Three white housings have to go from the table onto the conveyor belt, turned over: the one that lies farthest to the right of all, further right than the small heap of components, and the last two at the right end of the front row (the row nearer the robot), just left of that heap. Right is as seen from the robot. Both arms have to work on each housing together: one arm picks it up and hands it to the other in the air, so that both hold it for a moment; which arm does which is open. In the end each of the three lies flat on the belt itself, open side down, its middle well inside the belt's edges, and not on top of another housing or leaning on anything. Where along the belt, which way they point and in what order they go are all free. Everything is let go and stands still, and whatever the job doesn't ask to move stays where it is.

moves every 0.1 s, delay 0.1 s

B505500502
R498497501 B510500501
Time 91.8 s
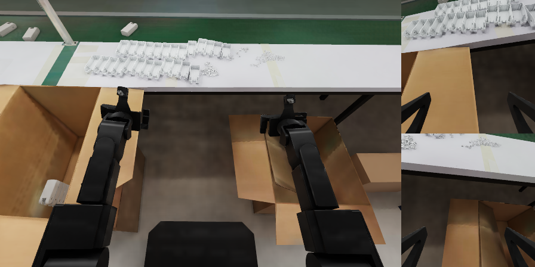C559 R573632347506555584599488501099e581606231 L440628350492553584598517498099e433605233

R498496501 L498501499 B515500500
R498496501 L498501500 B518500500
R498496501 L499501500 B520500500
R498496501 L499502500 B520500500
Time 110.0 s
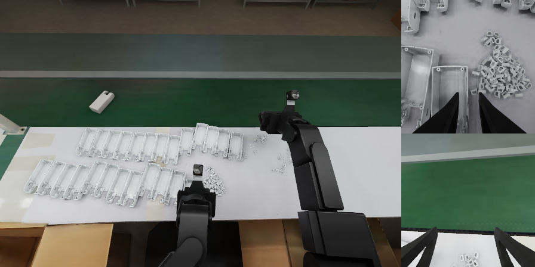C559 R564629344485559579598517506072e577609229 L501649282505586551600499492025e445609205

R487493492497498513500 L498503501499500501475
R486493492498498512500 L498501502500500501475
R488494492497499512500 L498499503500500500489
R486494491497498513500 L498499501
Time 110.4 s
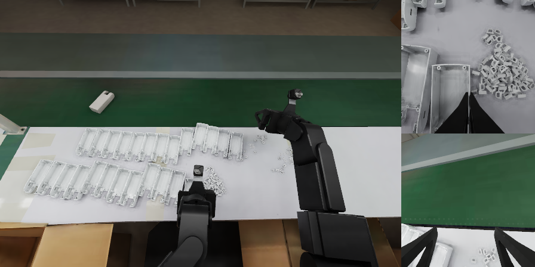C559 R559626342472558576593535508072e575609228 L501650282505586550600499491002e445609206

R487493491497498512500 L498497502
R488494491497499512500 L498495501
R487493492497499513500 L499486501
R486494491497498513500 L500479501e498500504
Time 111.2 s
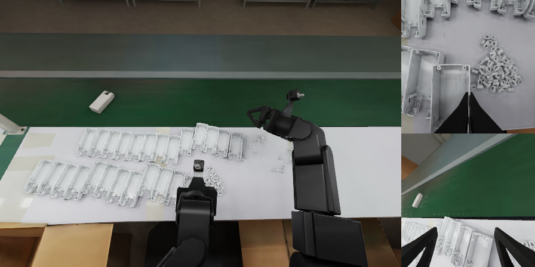C559 R547621338447550569575565510072e570610227 L502639282508588547600496491002e445609209

R487493491497499513500 L502465527503498483499
R488495492497499512500e497500495 L499469533503497481499
R487495491496498513500e499500495 L493470535503497482499
R487496490496497511500 L494471534502497481499
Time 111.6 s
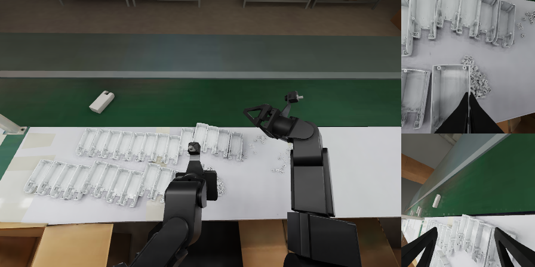C559 R542617335437541566560579509072e567611227 L506629291532584544594468491002e444610215

R486495491497497511500 L493471535503496482499
R485494491497498513500 L494473534503496482499
R484495491496498513500 L494476534503497482499
R487496491496498512500e499500494 L494479533502497482499
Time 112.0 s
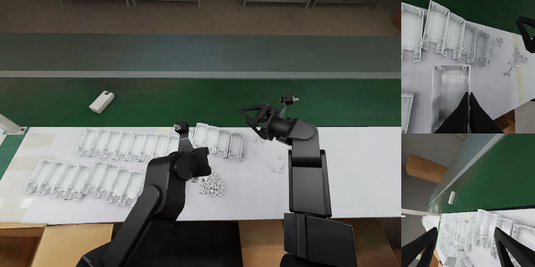C559 R535614333427532561546588509072e565611226 L508620303554571545581443492002e442610221

R488495492496498512500e503499494 L494483534501496482499
R488498490496497511500 L496487533500496481499
R486496490496497511500 L497489532499496482499
R485498490495497512500 L500488532499496481499
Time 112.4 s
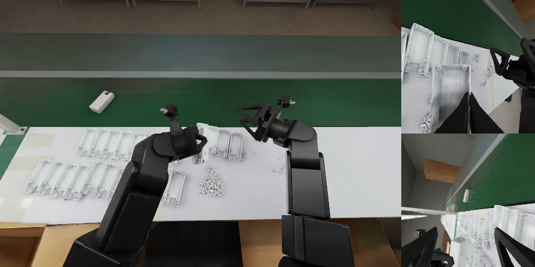C559 R532611331421521558530595506072e564611225 L507614314571555545564423493002e443610226

R483496491496497513500e498500494 L502486533499497480499
R485497492496498513500e503499494 L500488532499497480499e510500517
R486499489496496510500 L500488532499497480499e508499518
R487501490495497510500 L499491531498497482499
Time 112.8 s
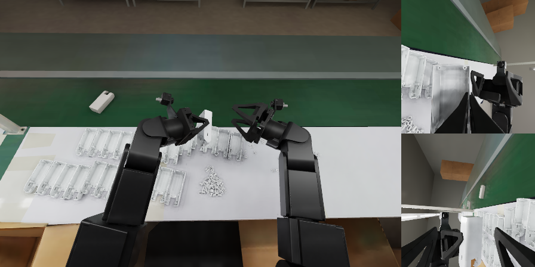C559 R526607329417507555511599504072e562611224 L509608326583532545538408495002e446611233

R489500493496498509500 L500491529498497482499
R490502494496498507500e505499496 L503491524499498484499
R493504495497499505500e511499496 L503494519499498487499e505498513
R496509494498498500500 L501497512499498492499e498498509
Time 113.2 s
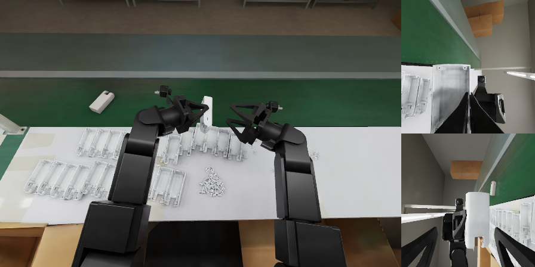C559 R522604328415499553501600503072e561611224 L509603336588513547516401497002e449610238

R499508495 L501499509499500496499
R498506496 L500497509500500494499
R498506496e513498498 L499495510500499494499
R499506496e515498498 L501496508499499494499e498498507
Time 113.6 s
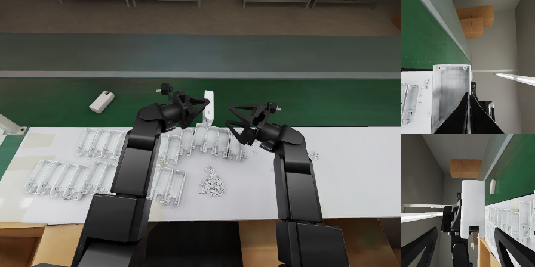C559 R522604328416498554499600502072e564611224 L510603339588508546510400498002e449610242

R500509494497498499500 L499495509500499494499e496498507
R499506496 L499498506
R498505496 L500499505500500497499
R498505496 L501498505500500496499
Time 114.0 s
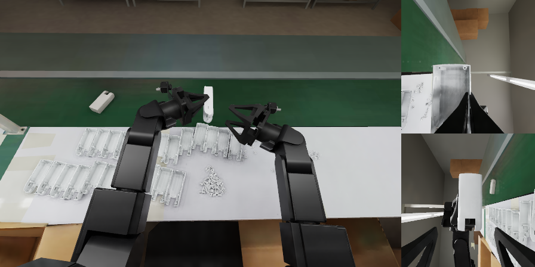C559 R522605327415499553500600501072e567611224 L509601341588502547503400498002e448609244

R498505496e509498498 L500498505499499497499e495498505
R498505496e509498498 L501496503e495498504
R500507495
R500506496
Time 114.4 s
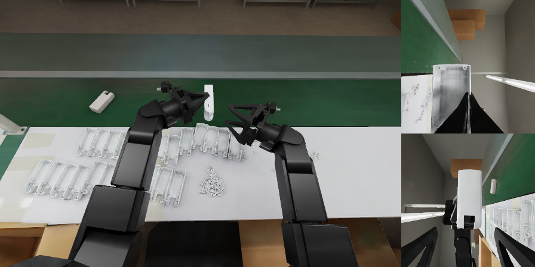C559 R522605327415499553500600501072e568611224 L509601343588499548500400499002e447609245

R499505496
R499506496
R499505497
R499505497
R499505497
R499505497
R500505497
R500505497
R500504498
R500503498
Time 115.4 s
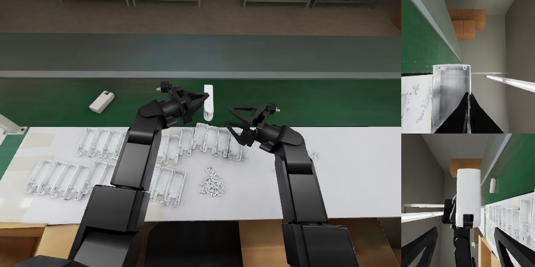C559 R522605327415499553500600501072e568611223 L509601343588500548500400499002e447609245

R500503498
R500503499
R500502499
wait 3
R497501502
R494501505
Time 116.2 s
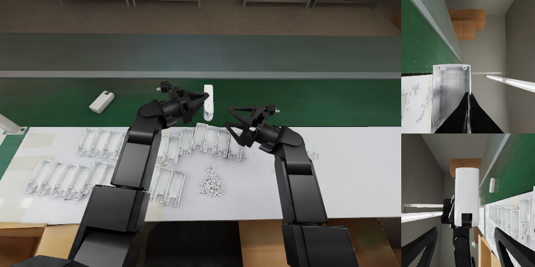C559 R522606326415500553500600500072e568611224 L509601343588500548500400499002e447609245

R486501511
R479499517
R473495521 Le492498502
R472492521e493499526 Le491498503
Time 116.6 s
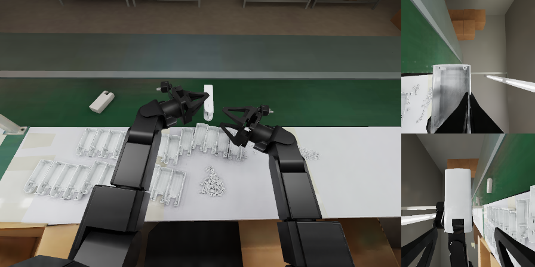C559 R516609330415501553500600498072e567611227 L510601343587499548499400499002e446609245

R478493516e498498521 L500501498
R483494511 L497502499
R493494509 L498501499
R495493507 L498501499
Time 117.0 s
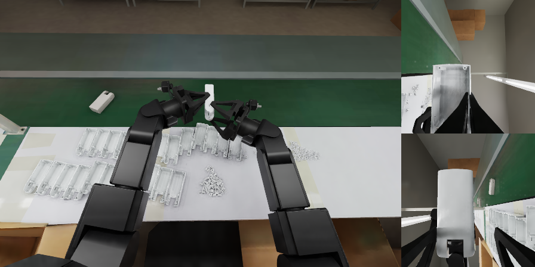C559 R510609334415501553500600498072e566610232 L510601343588499548500400499002e445609246

R495493506502500500460e505498509 L499501499
R496492506502500500460e507498510 L499501499
R498496503501498499472 Le491498502
R501500501500499499487 Le491498502
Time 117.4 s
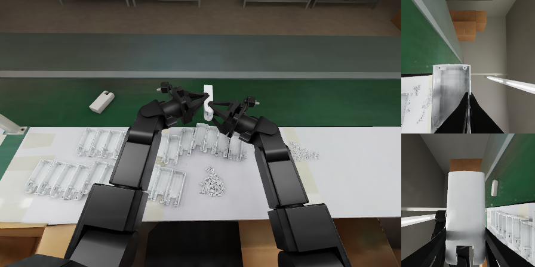C559 R509607335415500553499600500043e566610234 L509602343587500549500400501002e444608246

R501500501500500499487 L500499498
R502500502500500499487 L500498499
R501499502 L500498499
R501499502 L501498499
R501499502 L500498499
R502499502 L501498499
R502499502 L500498498501501500525
R502499502 L500498498501501500525
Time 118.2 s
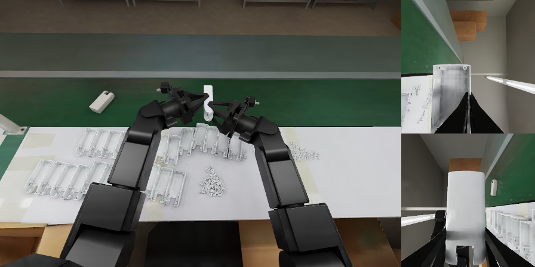C559 R509607335415500552500600499043e567610234 L509602343588500548500400500008e443608246

R505498500 L494499495500501500517
R507497498e511498499 L488500493
R512498497501500498490e515498498 L479502488500500502500
R516501496501500496490 L474504483500499503500
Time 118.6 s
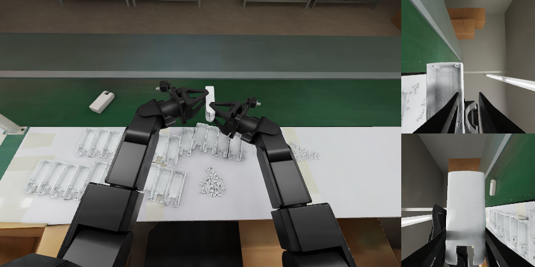C559 R511608335415502552501600498043e570610234 L508601341589500546501400499025e440608245

R519503502501501492490 L476506479501499507500
R522505506501501488490 L480508479501499510500
R524507512502500484490 L487509478501500514500
R524505519503500481490 L492510477501501516500
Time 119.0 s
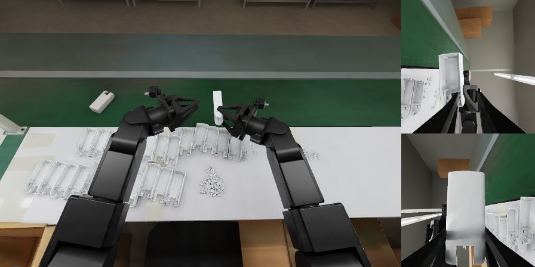C559 R520614336417517552518598496043e577608236 L500604334587512547515401498025e433607239

R522503522503499480490 L496508475502503516500
R521507520502499481490 L497509475502503516500
R522509519502499481490 L496509475502502516500
R523512519501500480490 L496510474501502516500
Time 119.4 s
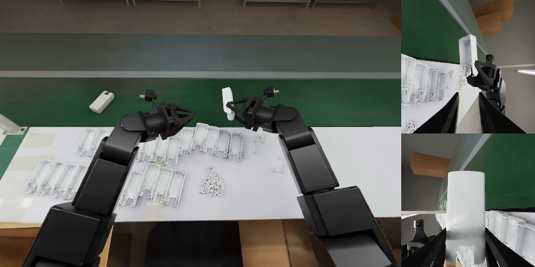C559 R529617343424539552545589498043e586603244 L497608327583531546538408494025e426606236

R523512519500500480490 L497509473501503516500
R522511519500499481490 L498508474502503516500
R522511520501499481490 L498509474502502515500e489496489
R523513520501500480490 L498509473501502515500e491496489
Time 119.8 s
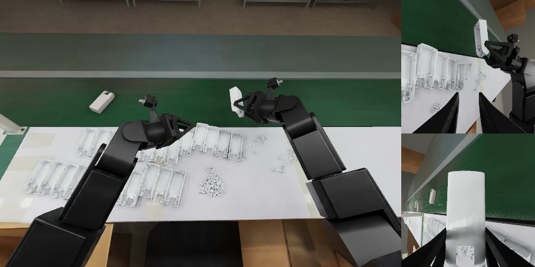C559 R538623350439560552569573498043e592598252 L495612319574549546559420490025e420604233

R523515519500500480490 L498510473500503515500
R523516519500500481490 L498508474501503515500
R524518519500500480490 L497509474501503516500
R525521519500500480490 L500509472500504515500
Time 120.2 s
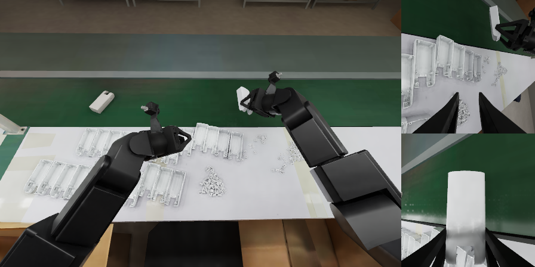C559 R548631357459575551587549497043e595593260 L493617311561564546576437488025e417602232

R524522519500500481490 L499509473501503515500
R525523519499500480490 L498510473501503515500
R525523519499500480490 L500511471500503515500
R524522519500501480490e489491521 L499511472500503515500
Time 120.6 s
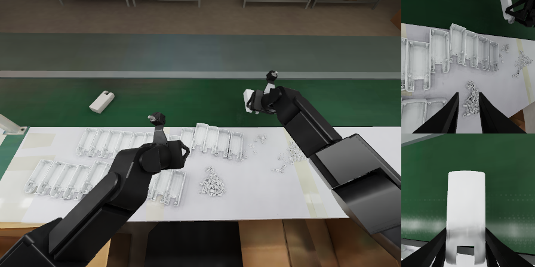C559 R558640364482584551597522498043e595589269 L491620303544576548589458485025e414601233

R519522516500501483490e486494518 L500510472499504514500
R507523512499500488490 L498511473499503515500
R502521509499499492490 L498511474500503515500
R500518506499500496490 L500511474500503515500
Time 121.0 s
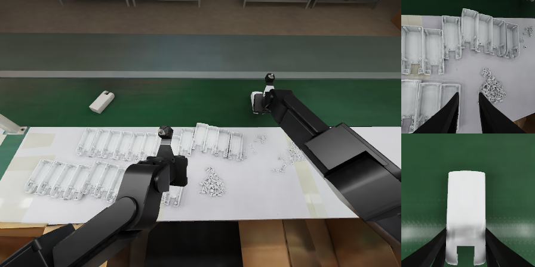C559 R566649369500586550600502496043e592586275 L489624295527583549596480481025e415601234

R499514503 L499515476499502514500e507504492
R495512502 L501519478498502512500e509505488
R493506502 L501528483497501509500
R493506500 L506532488497501505500
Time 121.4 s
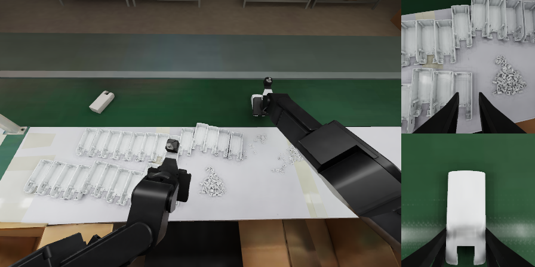C559 R568653370503586551600500495043e590586277 L487629289513585551598498479025e416602233

R493506498499499500523 L504532493498500503500
R493506498498499500523 L504531494
R493501497499499500517 L504523494497500500500
R492492499 L503515495
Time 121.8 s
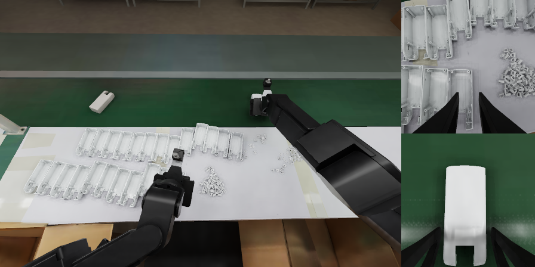C559 R568655369503587549600499495065e589585277 L487638289510585551598501479025e417602231

R492480497 L504507496
R492471496 L504505495
R496479496502498501500 L504503495
R496485494 L504504495
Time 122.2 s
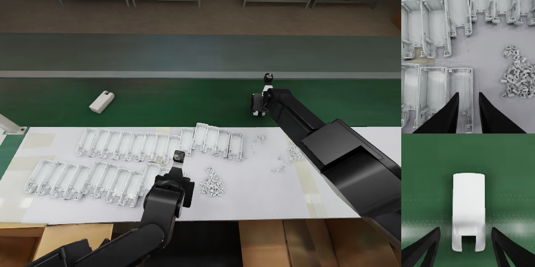C559 R567646370503587550600499496065e592585276 L487639289510585551598501478025e417603231

R496487491 L504503495
R496485493 L504503495
R497487494 L504503495
R497490495 L504503496
